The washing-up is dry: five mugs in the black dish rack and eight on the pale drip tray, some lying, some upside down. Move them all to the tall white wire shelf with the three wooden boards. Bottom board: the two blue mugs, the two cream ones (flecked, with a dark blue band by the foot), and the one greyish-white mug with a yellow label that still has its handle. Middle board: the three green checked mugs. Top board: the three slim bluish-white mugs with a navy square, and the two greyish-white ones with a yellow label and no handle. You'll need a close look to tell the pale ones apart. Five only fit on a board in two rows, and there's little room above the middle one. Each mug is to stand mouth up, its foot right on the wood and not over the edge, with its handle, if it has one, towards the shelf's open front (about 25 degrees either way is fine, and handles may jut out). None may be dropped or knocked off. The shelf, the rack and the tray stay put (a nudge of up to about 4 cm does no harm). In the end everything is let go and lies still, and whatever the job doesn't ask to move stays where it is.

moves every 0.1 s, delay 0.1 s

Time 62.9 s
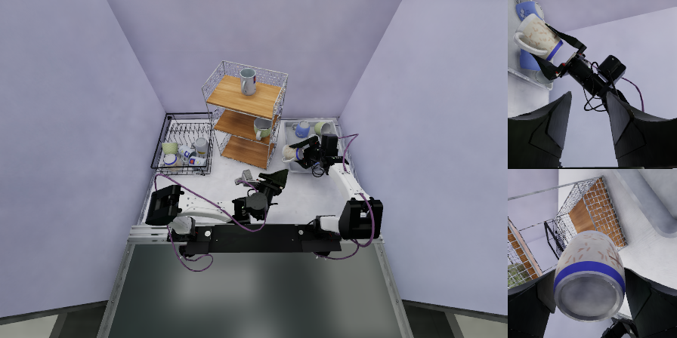C560 R545691386460559570529580448080 L524661341534497594519402490045

R466448478528487519490 L501543489495503487500
R469451479527488518490 L500540490496502489500
R470452476526488518490 L499540493496503490500
R473450479525488516490 L500535494497503491500
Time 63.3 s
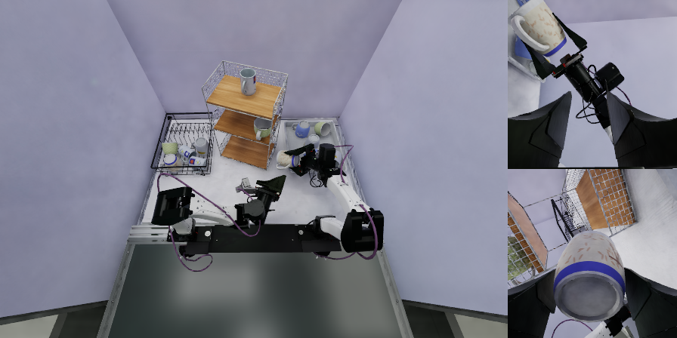C560 R536691376445548568519587453080 L523670339535496593502400495045

R475451480525489515490 L499532496497503493500
R480451486524491512490 L501528496498503497500
R483453488524492511490 L501526497498503498500
R485455489523492510490 L502525498499503500500
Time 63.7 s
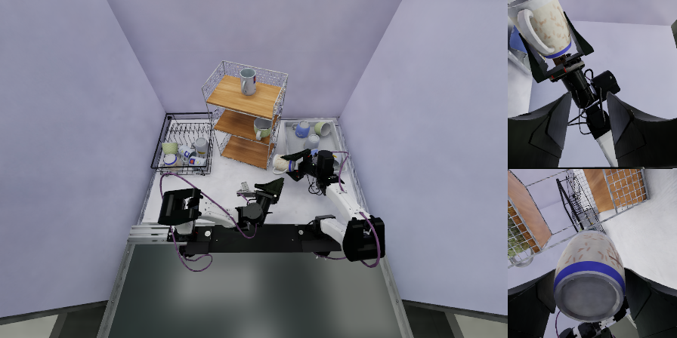C560 R532691371438541566512589456080 L523673339536494593492400497045

R486457489523492509490 L502529498499503501500
R486457489522492508490 L502531499499503503500
R487457491522493507490 L501529500499503504500
R488458491522494507490 L501527501499502505500
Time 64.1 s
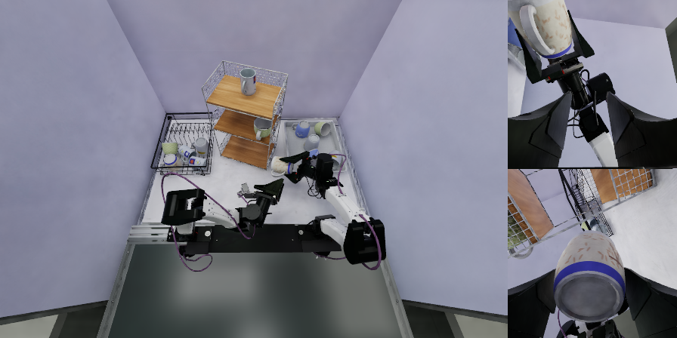C560 R529691368433537564508590457080 L523675339537493593486401499045

R489460491522494507490 L501527501500502505500
R489461490521494506490 L501530502500502506500
R490460492521495506490 L501530501500502507500
R492459494522495505490 L501527500500501507500
